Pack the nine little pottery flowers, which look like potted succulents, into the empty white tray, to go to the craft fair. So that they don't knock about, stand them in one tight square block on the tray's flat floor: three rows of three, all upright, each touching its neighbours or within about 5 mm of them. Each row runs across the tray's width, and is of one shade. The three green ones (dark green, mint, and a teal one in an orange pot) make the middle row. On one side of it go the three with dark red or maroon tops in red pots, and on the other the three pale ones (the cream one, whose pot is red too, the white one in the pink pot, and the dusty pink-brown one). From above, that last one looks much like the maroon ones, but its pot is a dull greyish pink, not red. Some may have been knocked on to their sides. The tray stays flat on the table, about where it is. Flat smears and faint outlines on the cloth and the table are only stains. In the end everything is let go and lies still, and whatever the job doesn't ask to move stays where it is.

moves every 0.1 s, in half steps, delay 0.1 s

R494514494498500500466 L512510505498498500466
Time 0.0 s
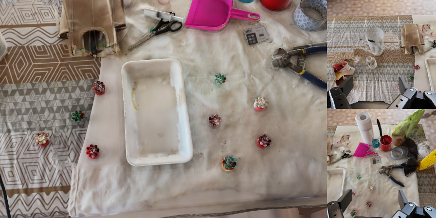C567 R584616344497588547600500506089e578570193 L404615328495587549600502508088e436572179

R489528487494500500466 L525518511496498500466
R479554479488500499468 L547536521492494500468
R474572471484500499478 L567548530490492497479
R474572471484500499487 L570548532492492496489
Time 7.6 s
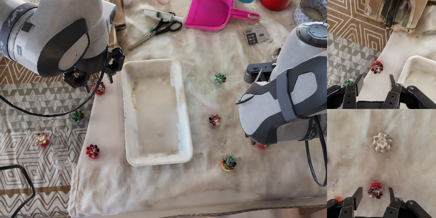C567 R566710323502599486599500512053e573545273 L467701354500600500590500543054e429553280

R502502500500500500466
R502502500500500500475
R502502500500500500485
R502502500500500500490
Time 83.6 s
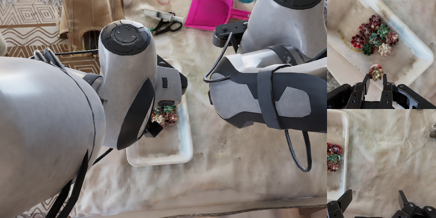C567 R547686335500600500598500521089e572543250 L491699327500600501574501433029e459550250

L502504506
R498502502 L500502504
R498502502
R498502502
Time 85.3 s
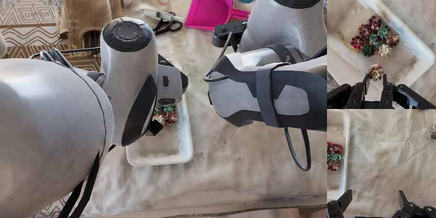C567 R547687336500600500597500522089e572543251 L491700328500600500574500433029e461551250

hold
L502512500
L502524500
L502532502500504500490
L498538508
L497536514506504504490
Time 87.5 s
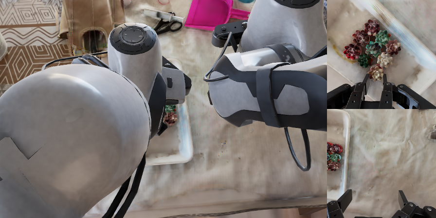C567 R547687336500600500597500522089e572543251 L494707330501600499573499431029e470557254

L500504506502500502506
L500502504502500502506
hold
L498498498
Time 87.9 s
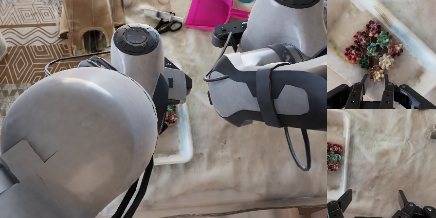C567 R547687336500600500597500522089e572543251 L493708331500600500572500431034e472558254

L496498496
L491490487
L483484479
L481472475
L480462471
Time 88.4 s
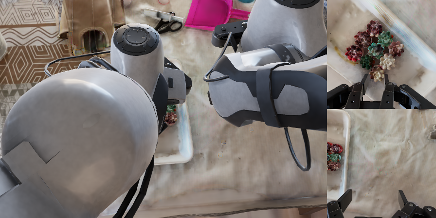C567 R547687336500600500597500522089e572543251 L493708332499600500572501431035e471558254

L486452469
L488448467
L494440470496498496500
L498434470494498496500
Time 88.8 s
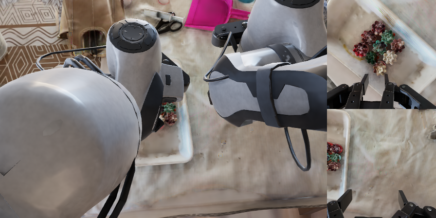C567 R547687336500600500597500522089e572543250 L491702332498600503572503430035e467554251

L505426476492498496540
L511420481490496495540
L513444481488496497540
L513472481488496497540
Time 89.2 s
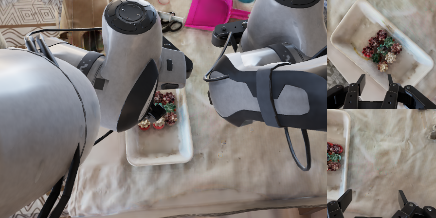C567 R547686336500600500597500522089e572543250 L492690334500600505572504430052e457549248

L507492482488498499532
L499500486492498504522
L495504486492498504512e504502502
L493504486492498506500
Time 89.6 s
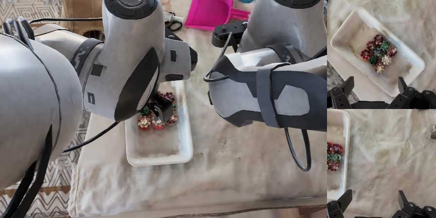C567 R547687336500600500597500522089e572543250 L495687335502600503572501431088e453548249

L491506483492498506500
L489506485494498506500
L489506485494498504500
L489506485494498504500
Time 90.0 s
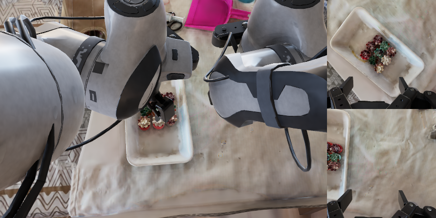C567 R547687336500600500597500522089e572543250 L495687334502600502572500430089e453548249

L491506487496498504500
L492504492
L496502496
hold
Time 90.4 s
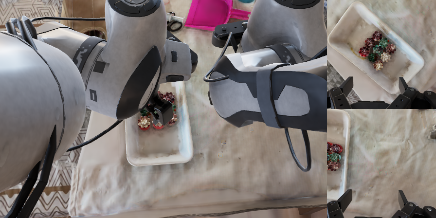C567 R547687336500600500597500522089e572543250 L494688333500600500572500431089e454548249

hold
hold
hold
L496500500500494500460
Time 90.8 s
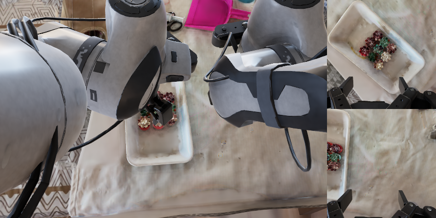C567 R547687336500600500597500522089e572543250 L494688333500600500572500431089e454548249

L492502500500488500460
L486504499500478500460
L480508497500470500461
L476512495500460500471
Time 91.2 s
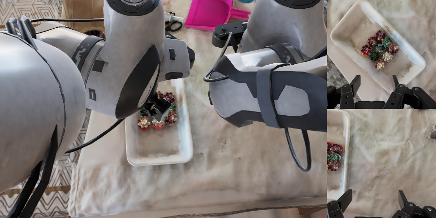C567 R547687336500600500597500522089e572543250 L493688333500600500577500437060e454548249

L474516493500456500482
L472518493500452500492
L472518495502450500500
L474520497502450502500
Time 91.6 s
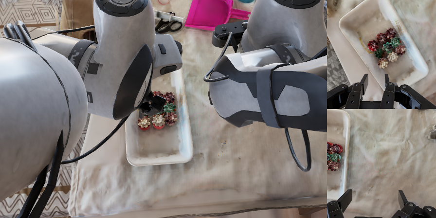C567 R547687336500600500597500522089e572543250 L490689333501600499590499456036e456549248

L476522499502450502500
L476524499504450502500
L476528501502450502500
L476530501502452502500
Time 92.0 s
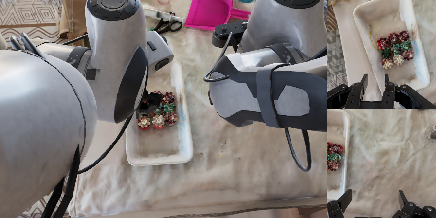C567 R547687336500600500597500522089e572543250 L487692332501600499598499481036e459550246

L478532503504452502500
L482532503504462502500
L484532505504472502500
L488526507504480502500
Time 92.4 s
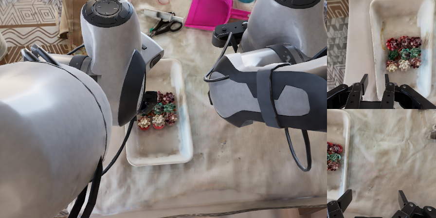C567 R547687336500600500597500522089e572543250 L485695331501600498600499503036e464552246

L489524509506488502500
L493522512506494500500
L495524512506498500500
L497520512
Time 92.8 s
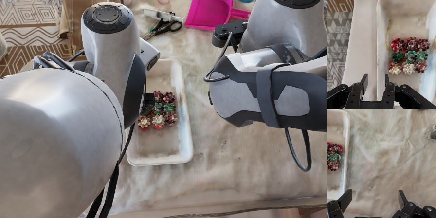C567 R547687336500600500597500522089e572543250 L484699331500600497599501510036e467554247

L497514512
L499506514506502498500
L501502514506502498500
L501502514506502498500
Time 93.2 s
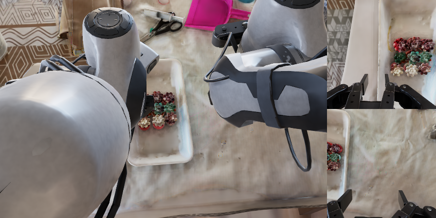C567 R547687336500600500597500522089e572543250 L483701330499600497599501511036e468555247

L501502514506502498500
L501502510
L500500506
hold
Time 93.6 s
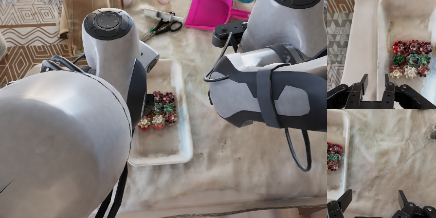C567 R547687336500600500597500522089e572543250 L483701332499600500599501511036e468555248

hold
hold
hold
hold
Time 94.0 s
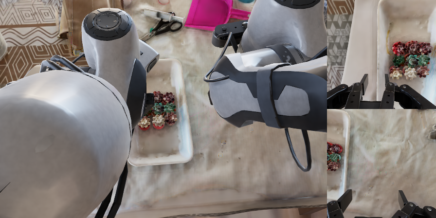C567 R547687336500600500597500522089e572543250 L483701332500600500599500510036e468555248

L500508500
L500516500
L500520500
L500522502
L500520504
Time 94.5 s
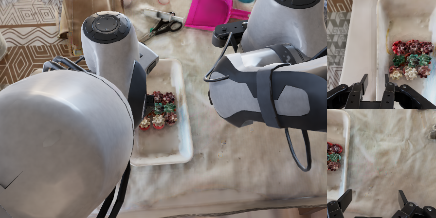C567 R547687336500600500597500522089e572543250 L484703332500600500599500511036e469555249

L500520506
L502516508
L502514508
L504512508
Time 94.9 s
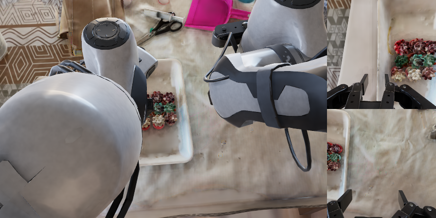C567 R547687336500600500597500522089e572543250 L483706331500600500599500511036e471557250

L504512508
L504512508
L504510508
L504508508
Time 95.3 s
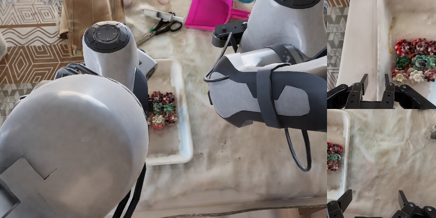C567 R547687336500600500597500522089e572543250 L483708331500600500599500511036e473558251

L504508508
L506504508
L506502508
L508500508
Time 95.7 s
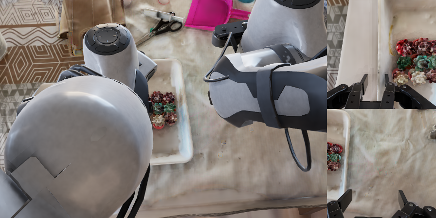C567 R547687336500600500597500522089e572543250 L483709331500600500599500511036e473559252

L510500509
L512500509
L512498507
L512498507
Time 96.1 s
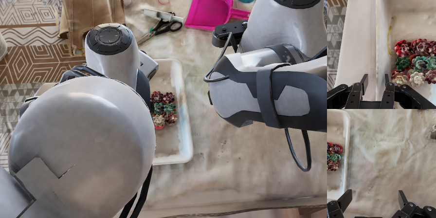C567 R547687336500600500597500522089e572543250 L483709332500600500599500510036e474559252

L512498505
L512500503
L510500503
L508500502
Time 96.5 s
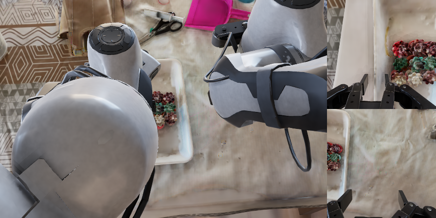C567 R547687336500600500597500522089e572543250 L484709332500600500600500510036e474559251

L506500502
L496492496
L487484487
L485474485
L483464481
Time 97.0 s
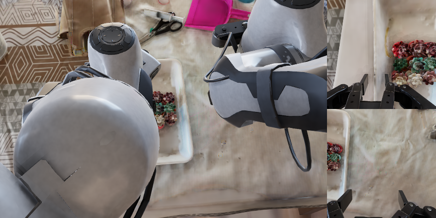C567 R547687336500600500597500522089e572543250 L484709333500600501600500510036e474559251

L487454477
L491448476
L505434474494498498500
L516424471492498496500
